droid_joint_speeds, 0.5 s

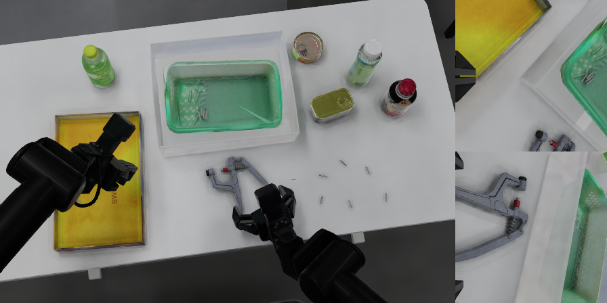R joints -1 -25 41 -99 -33 28 -24, 409 -62 30, 71 27 -65, 36 -93 0, 107. L joints -56 48 -78 -82 58 47 -19, 479 224 79, 18 -38 -91, -71 -69 14, 3. Camera 144 24 1368, 27 -2 -96, -7 -100 0

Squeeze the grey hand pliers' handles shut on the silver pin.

[-0.03, 0.05, 0.00, 0.07, 0.01, -0.02, -0.01, 0.00, 0.25, 0.00, 0.23, -0.18, 0.09, -0.21, 0.07, 1.00]
